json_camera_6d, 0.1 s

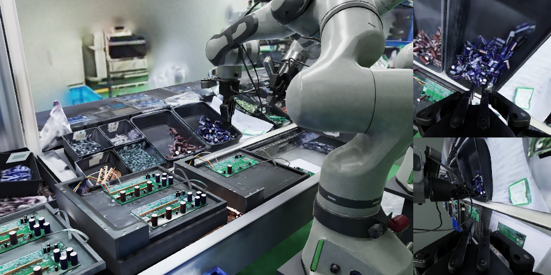R 242 -137 1380, -51 81 -29, 42 54 73, 26. L 78 -49 1367, -3 96 28, 34 -26 91, 21. Camera 521, 0 -93 -36
{"right": {"position": [0.242, -0.137, 1.380], "rotation": [-0.747, -0.249, 0.617, 0.424, 0.536, 0.730], "gripper": 0.026}, "left": {"position": [0.078, -0.049, 1.367], "rotation": [-0.940, -0.126, 0.317, 0.340, -0.255, 0.905], "gripper": 0.021}}

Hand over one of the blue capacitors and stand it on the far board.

{"right": {"position": [0.242, -0.137, 1.380], "rotation": [-0.747, -0.250, 0.616, 0.423, 0.537, 0.730], "gripper": 0.026}, "left": {"position": [0.067, -0.047, 1.373], "rotation": [-0.940, -0.104, 0.324, 0.339, -0.194, 0.921], "gripper": 0.021}}
